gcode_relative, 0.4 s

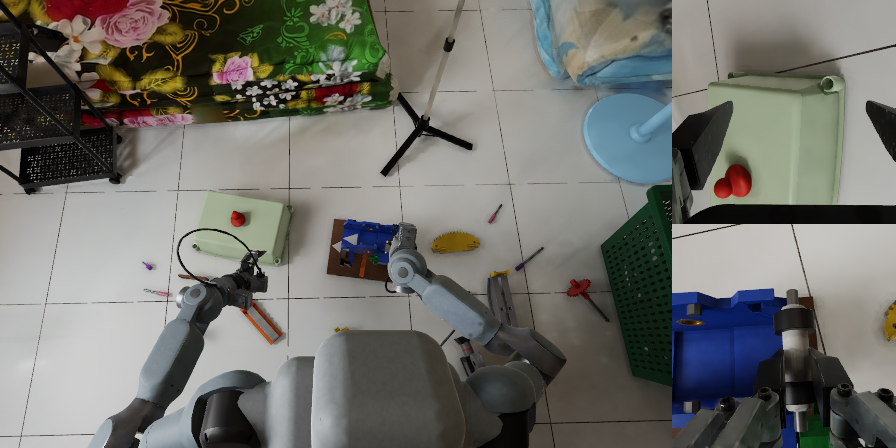R 457 -144 183, 49 -6 -87, -13 -99 -1, 17. L 380 266 188, 52 -37 -77, -80 10 -59, 85. Camera 59 51 1515, 32 0 -95, 0 -100 0

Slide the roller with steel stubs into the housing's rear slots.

T1 G91 G1 X1.7 Y2.2 Z-1.0 A0.6 B-0.3 C0.6 S3.0
T2 G91 G1 X0.0 Y0.0 Z0.0 A0.0 B0.0 C0.0 S84.9
